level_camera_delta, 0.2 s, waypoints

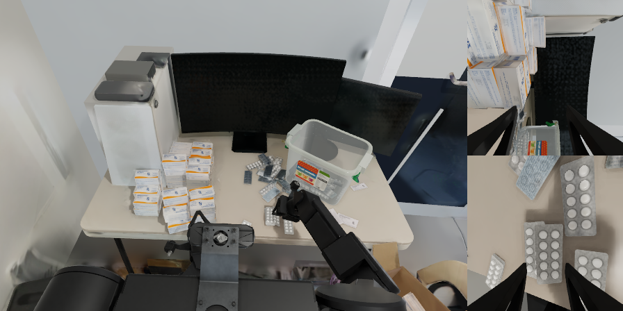R 183 906 640, -41 87 28, 89 45 -8, 43. L -100 785 532, -15 4 99, 2 -100 4, 56. Camera 945, 1 69 73, 100 -1 0

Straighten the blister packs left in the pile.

R497506499501498500501 L500500500500500500501
